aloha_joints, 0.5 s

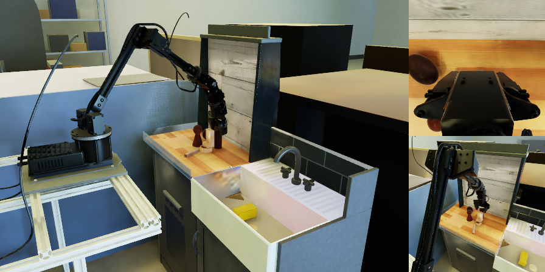R joints 15 37 -5 -2 42 13, 423 104 63, 23 3 -97, 5 -100 -2, 48. Camera -112 -847 421, 43 84 -33, 89 -45 -1
[0.254, 0.651, -0.079, -0.028, 0.736, 0.219, 0.86]

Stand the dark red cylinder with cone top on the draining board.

[0.253, 0.653, -0.075, -0.032, 0.744, 0.222, 0.00]
